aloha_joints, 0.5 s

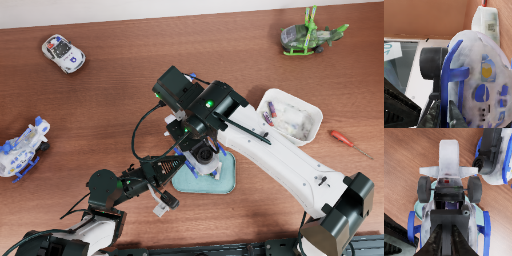R joints 44 105 102 -73 0 11, 282 28 209, 17 16 -97, 56 -83 -4, 7. L joints -15 80 4 72 52 91, 224 50 169, 38 -92 -4, -4 3 -100, 5. Camera 54 33 900, 32 -2 -95, -6 -100 0
[-0.269, 1.391, 0.068, 1.264, 0.904, 1.594, 0.05, 0.761, 1.828, 1.781, -1.277, 0.001, 0.189, 0.07]

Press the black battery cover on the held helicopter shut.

[-0.269, 1.391, 0.068, 1.264, 0.904, 1.594, 0.00, 0.752, 1.857, 1.758, -1.235, -0.012, 0.174, 0.06]
